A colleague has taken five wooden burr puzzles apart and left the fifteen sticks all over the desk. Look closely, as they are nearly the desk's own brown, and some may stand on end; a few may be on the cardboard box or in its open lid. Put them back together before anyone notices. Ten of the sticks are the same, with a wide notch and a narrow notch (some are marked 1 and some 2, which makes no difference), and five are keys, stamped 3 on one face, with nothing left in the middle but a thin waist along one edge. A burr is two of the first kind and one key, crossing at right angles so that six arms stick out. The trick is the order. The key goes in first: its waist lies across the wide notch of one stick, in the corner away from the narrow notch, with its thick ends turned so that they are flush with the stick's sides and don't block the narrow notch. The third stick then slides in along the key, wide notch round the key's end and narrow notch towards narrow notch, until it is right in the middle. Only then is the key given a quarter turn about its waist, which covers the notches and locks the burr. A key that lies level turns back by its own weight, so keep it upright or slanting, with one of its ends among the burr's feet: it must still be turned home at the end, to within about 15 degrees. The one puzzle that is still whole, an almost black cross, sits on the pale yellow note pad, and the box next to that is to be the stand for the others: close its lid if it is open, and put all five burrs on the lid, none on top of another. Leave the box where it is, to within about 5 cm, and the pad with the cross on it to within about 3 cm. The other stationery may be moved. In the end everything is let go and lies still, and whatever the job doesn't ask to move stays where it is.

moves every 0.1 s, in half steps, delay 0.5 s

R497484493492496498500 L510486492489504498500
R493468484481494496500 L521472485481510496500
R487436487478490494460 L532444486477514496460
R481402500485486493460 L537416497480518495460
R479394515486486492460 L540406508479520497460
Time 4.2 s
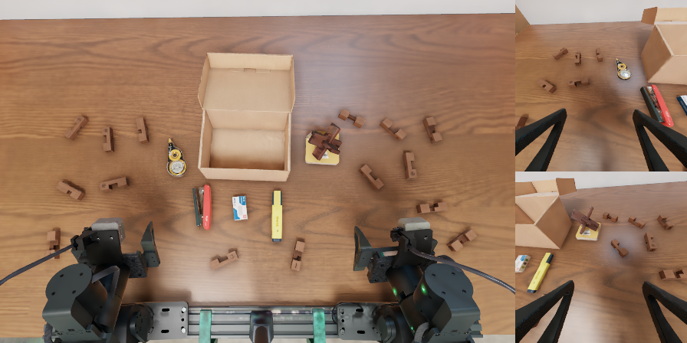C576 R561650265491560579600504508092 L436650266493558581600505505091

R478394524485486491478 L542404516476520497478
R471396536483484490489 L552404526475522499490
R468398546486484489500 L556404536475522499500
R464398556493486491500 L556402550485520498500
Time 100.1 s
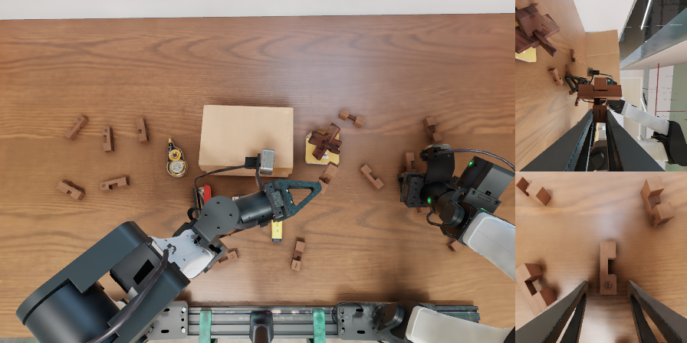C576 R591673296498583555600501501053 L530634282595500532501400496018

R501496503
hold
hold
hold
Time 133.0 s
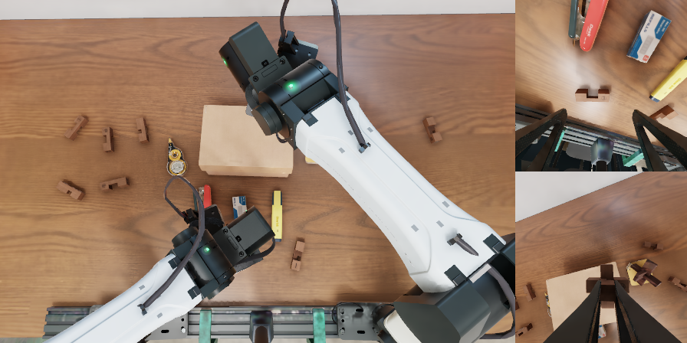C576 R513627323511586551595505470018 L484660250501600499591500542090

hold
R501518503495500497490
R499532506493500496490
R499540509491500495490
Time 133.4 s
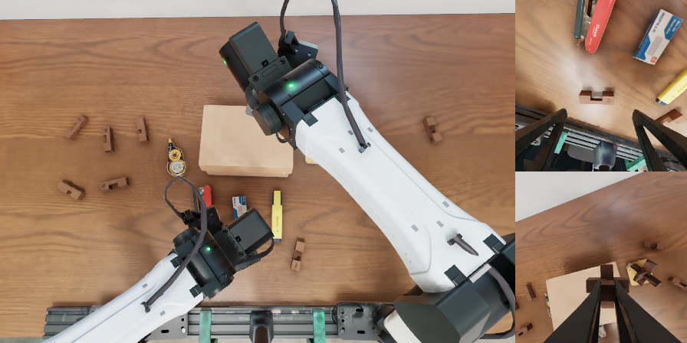C576 R513628323511586551595505470018 L483661250499600499591501542090

R498530508493500496490
R499520506
R498514508497500498490
R498514508
R498518508497500498490
R498512508
R496510507498500499490
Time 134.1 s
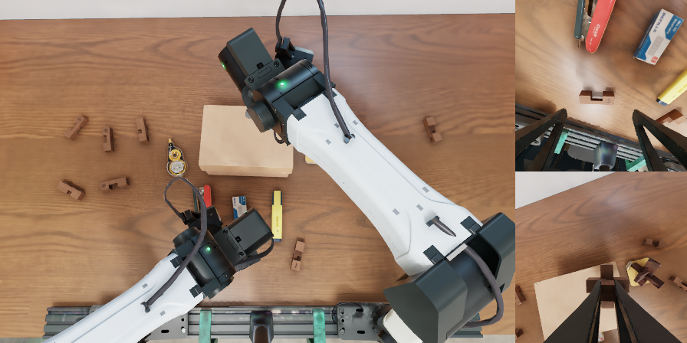C576 R513634323514588546595501470018 L483661250499600499591501542090

R497512505
R497510505
R497510505
R497510505
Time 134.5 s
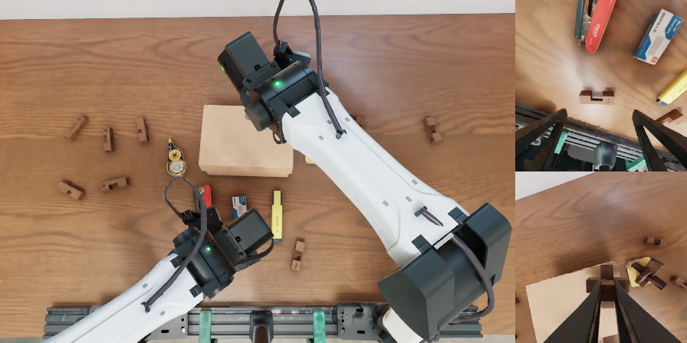C576 R513637323515588544595499470018 L483661250499600499591501542090

R497510505
R497510505
R498508503
R498508503
R498508503
R499508502
R500508500
R500508500
R500508500
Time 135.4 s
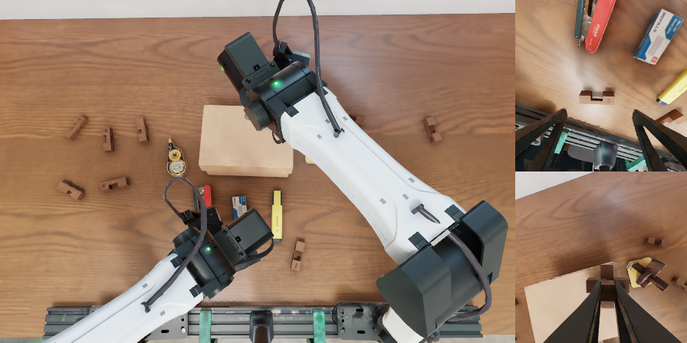C576 R513637324515588545595499470018 L483661250499600499591501542090

R500508500
R500508500
R500508500
R500508500
R500508500
R500504500
R502498501500500500490
R502498501500500500528
R503500499500500500528
R501498498500500500521
R500490496
R500490496
R500488496
R501474494502498504500
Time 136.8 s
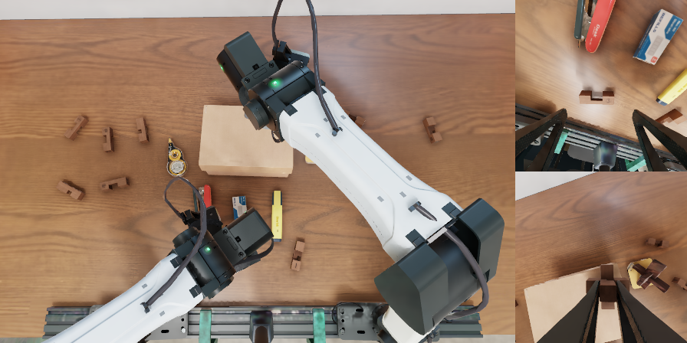C576 R513639325516588545595498469044 L483661250499600499591501542090

R501460494506498506500
R501436494511498509500
R502414492516498512500
R504392489521500515500
R507380488524500514500
R529394471517512510500
R550410455510524503500
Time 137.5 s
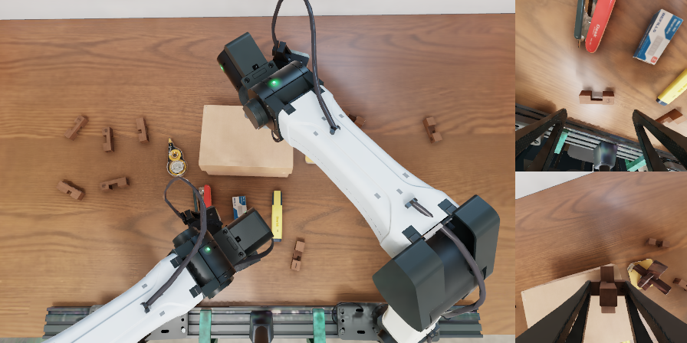C576 R513639325516588545595499469044 L483661250499600499591501542090

R545428464508524502500
R553440466512532503508
R563448461515538502508
R556452466513532501505
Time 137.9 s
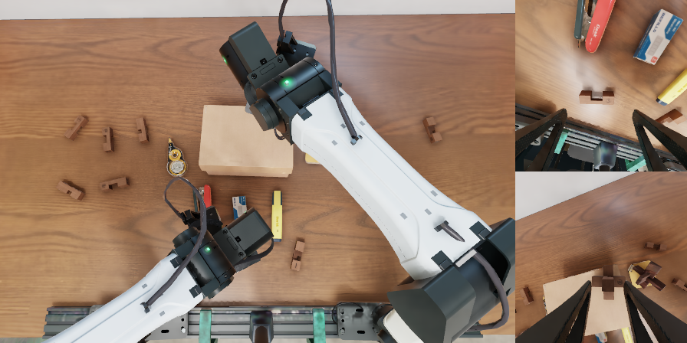C576 R514628323511586550595505469044 L483661250499600499591501542090

R563468461513536498500
R569486455511540497500
R566492456509536496500
R569492455510538495500
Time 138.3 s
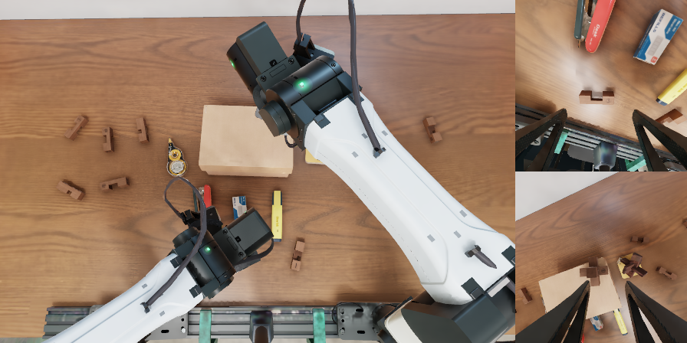C576 R520624317518587546591503458052 L483661250499600499591501542090

R573496453511540493500
R566496456512538491500
R568500457515538490500
R571504456518540490500
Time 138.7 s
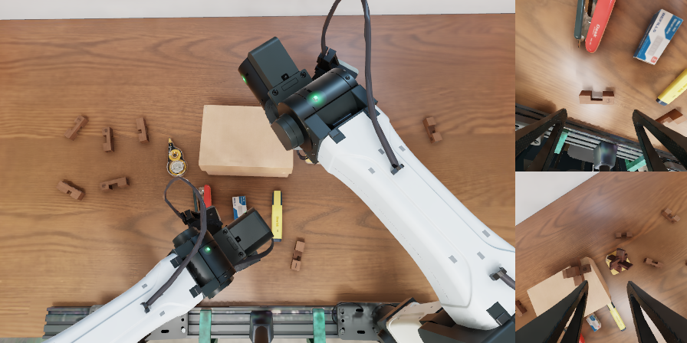C576 R528626310528587542583501444052 L483661250499600499591501542090

R566502460517536491500
R567504463519538488500
R570508461520538486500
R564506464520534486500
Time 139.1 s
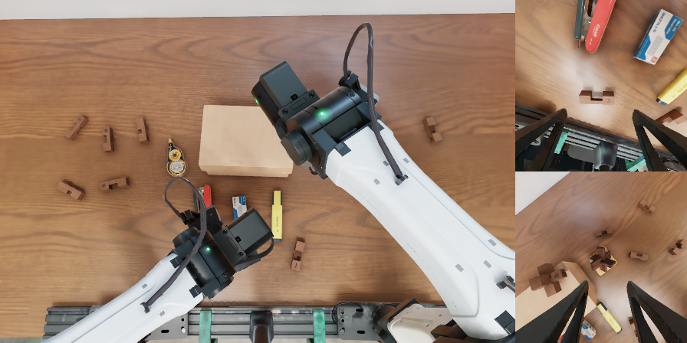C576 R537631304538585536573497431052 L483661250499600499591501542090

R566506465523534486500
R567510466524536484500
R561506472524532484500
R563512477528532484500
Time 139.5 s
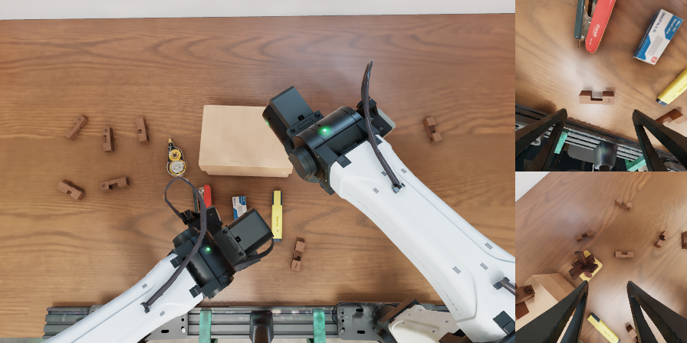C576 R546637297549582529559493420052 L483661250499600499591501542090

R565520478530530481500
R562516479527526482500
R561520483526524480500
R563530489527524479500
